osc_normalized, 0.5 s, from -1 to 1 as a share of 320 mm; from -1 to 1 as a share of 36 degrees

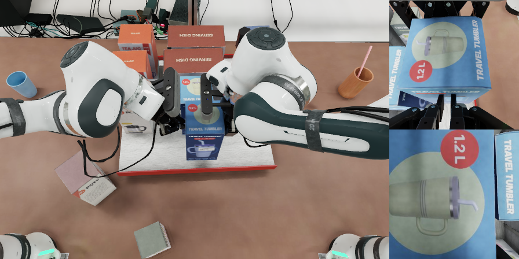R 371 -89 258, 1 11 -99, 100 3 1, 52. L 356 40 288, 3 -54 -84, -100 -3 -1, 14. Camera 23 10 926, 44 -1 -90, 0 -100 2

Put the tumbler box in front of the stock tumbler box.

[0.001, -0.009, -0.107, -0.013, -0.010, 0.002, -0.17, 0.004, 0.012, -0.105, 0.095, 0.004, -0.001, 0.69]
